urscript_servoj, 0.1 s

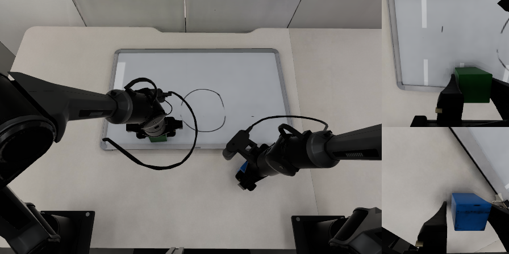R joints 38 98 -24 -11 14 4, 161 -157 9, 5 6 -100, 73 -68 0, 73. L joints -41 110 -51 18 28 -61, 268 107 24, 18 3 -98, 8 -100 -2, 53. Camera 16 7 645, 40 1 -92, 1 -100 0
servoj([0.6662, 1.7176, -0.4172, -0.1955, 0.2495, 0.0720]) # right
rq_move(68) # right
servoj([-0.7234, 1.9279, -0.8975, 0.3165, 0.4929, -1.0641]) # left
rq_move(119) # left

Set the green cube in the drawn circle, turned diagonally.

servoj([0.6561, 1.6967, -0.4200, -0.1646, 0.2805, 0.0496]) # right
rq_move(50) # right
servoj([-0.7241, 1.9284, -0.8975, 0.3186, 0.4915, -1.0665]) # left
rq_move(225) # left
